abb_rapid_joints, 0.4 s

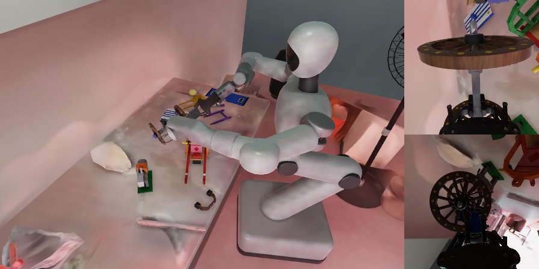R joints 83 42 -77 -121 -107 -58 27, 488 14 294, 75 43 -49, -66 47 -59, 17. L joints -98 34 107 -62 -26 -24 -36, 624 74 239, 41 -70 -59, -57 31 -76, 12. Camera 349 975 1016, 8 -74 -66, -99 -11 0
T_ROB_R: MoveAbsJ [82.7,41.8,-76.7,-120.9,-107.2,-57.8,27.2], vmax, fine, tool0;
T_ROB_R: g_MoveTo 17.3;
T_ROB_L: MoveAbsJ [-98.2,33.9,107.0,-62.4,-26.3,-24.4,-36.2], vmax, fine, tool0;
T_ROB_L: g_MoveTo 11.9;

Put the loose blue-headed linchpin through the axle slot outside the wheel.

T_ROB_R: MoveAbsJ [91.3,39.4,-85.5,-118.7,-111.3,-54.8,24.4], vmax, fine, tool0;
T_ROB_R: g_MoveTo 0.0;
T_ROB_L: g_MoveTo 0.0;
